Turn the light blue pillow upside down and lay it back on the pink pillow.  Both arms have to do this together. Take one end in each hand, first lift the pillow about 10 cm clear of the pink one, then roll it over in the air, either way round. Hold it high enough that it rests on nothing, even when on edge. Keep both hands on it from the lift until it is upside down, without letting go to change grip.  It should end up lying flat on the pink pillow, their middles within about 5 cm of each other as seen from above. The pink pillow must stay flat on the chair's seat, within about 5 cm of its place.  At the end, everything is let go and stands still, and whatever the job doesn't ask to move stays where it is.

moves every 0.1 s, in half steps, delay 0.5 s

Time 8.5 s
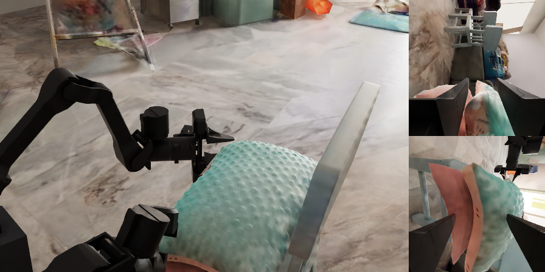C528 R486669464531548582508413548077 L523678573600501505501400499046

L502500499500502500495
L500500500502500499492
L502502499500500500492
L500502500500500500492
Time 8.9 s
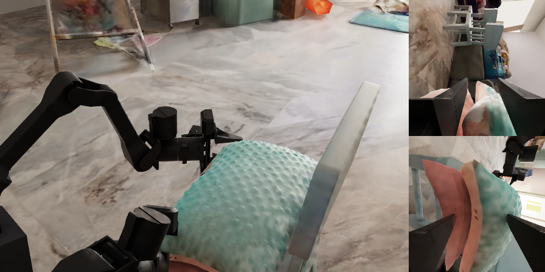C528 R487669466531545584504411546077 L527679573600501503501400499044

hold
hold
hold
hold
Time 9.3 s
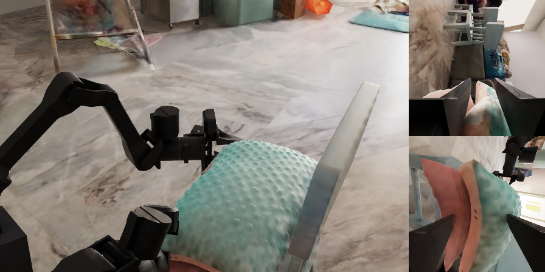C528 R487669466531545584504411546077 L527679572600501503501400499029

hold
R504494505507502500500 L500492497501500504500
R509488509511504502500 L500484497503500508500
R515478514520508503500 L502474496507502513500
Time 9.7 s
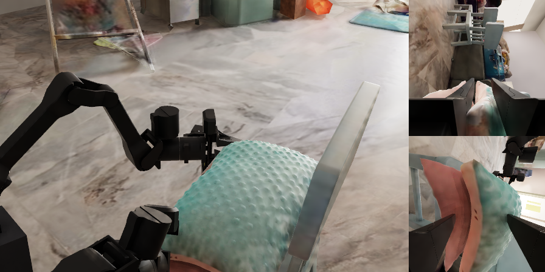C528 R487669466531545584504411546077 L527679572600501503501400499026

R519470516524510505500 L504466495511502515500
R520470518527510507506 L505462494512504516500
R518466519527508507506 L506460491512504516500
R515474514524506505500 L506468488508506514500
R511478512517502503500 L507478485505506511500
R505488506508500501492 L504490482504506505500
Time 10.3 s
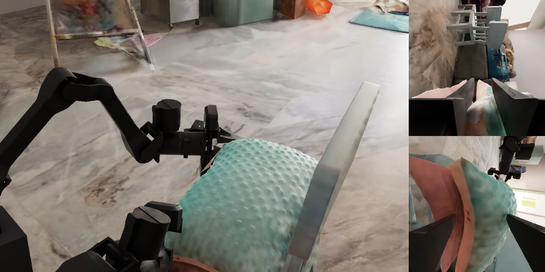C528 R489666468534536587508407536077 L527675573599510503510401496027

R502490503504500499492 L503498480
R498494501502500499492 L502504479500506500495
R498492501502498499492 L502502476498506501495
R498494501502498499495 L502504479498506501495
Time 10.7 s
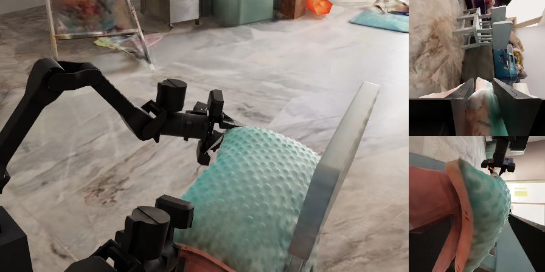C528 R493663470537527589515404523083 L527669575598519505520402490028

R500490503503498498492 L504500475500506500492
R498492504502498499492 L503502480500506500495
R498490504502500499492 L505500476498508501493
R498488504503498498495 L507500475500508500494
